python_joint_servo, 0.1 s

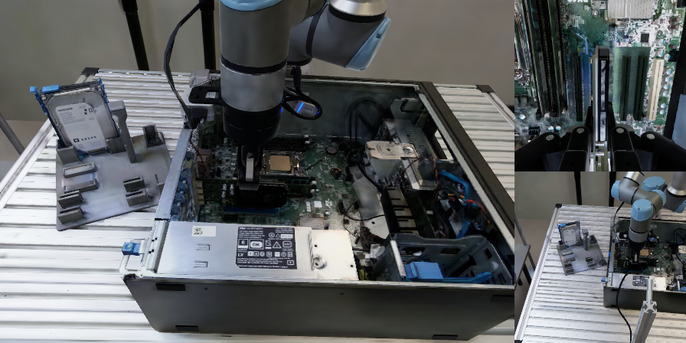R joints 59 -88 128 -132 -89 -119, 433 -102 96, 4 0 -100, 100 -3 4, 13. Camera 763 -112 477, -69 5 -72, 2 100 5
arm.servo_j([1.025, -1.542, 2.230, -2.296, -1.553, -2.084])
arm.gripper.move(0.013)

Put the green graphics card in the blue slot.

arm.servo_j([1.026, -1.536, 2.234, -2.305, -1.554, -2.083])
arm.gripper.move(0.000)
